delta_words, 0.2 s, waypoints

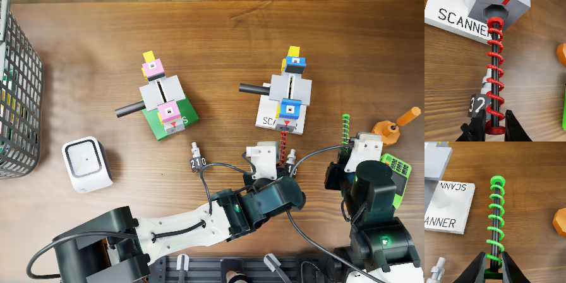R 282 759 217, 8 57 82, 100 -1 -9, 14. L 148 805 191, 46 63 63, 86 -49 -13, 14. Camera 906, -1 95 30, 100 1 0

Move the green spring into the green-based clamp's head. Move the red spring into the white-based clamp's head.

R right 0 close 14 L right 1 down 1 away 7 cw 2 close 14
